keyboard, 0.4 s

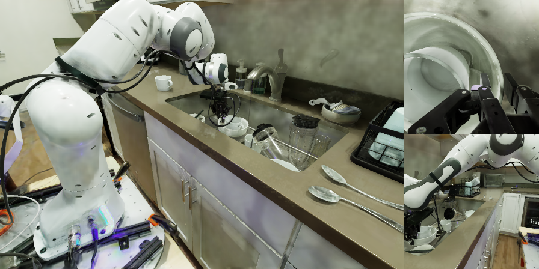R 109 477 984, 8 99 -7, -76 11 64, 24. Camera 345, 0 50 87, 100 0 0

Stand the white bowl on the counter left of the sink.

> x23
